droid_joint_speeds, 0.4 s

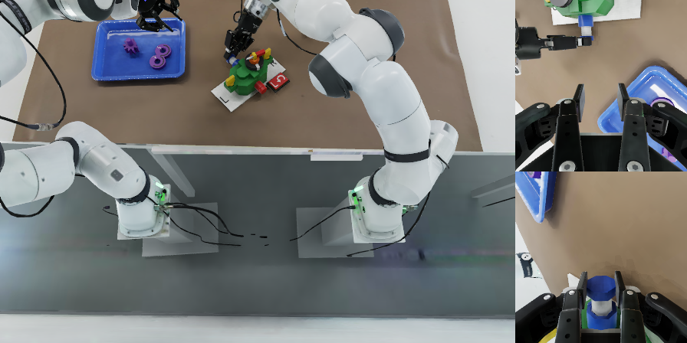R joints 53 46 -29 -81 65 98 -36, 474 110 35, -49 52 -70, 46 -54 -71, 34. L joints -44 -40 22 -145 -3 128 122, 410 254 261, 21 -37 -91, -59 69 -42, 37. Camera -281 14 1001, 31 -1 -95, 1 -100 1

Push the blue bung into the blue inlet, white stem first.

[0.02, -0.02, -0.01, -0.04, 0.00, 0.01, -0.02, 1.00, 0.00, 0.00, 0.00, 0.00, 0.00, 0.00, 0.00, 0.58]
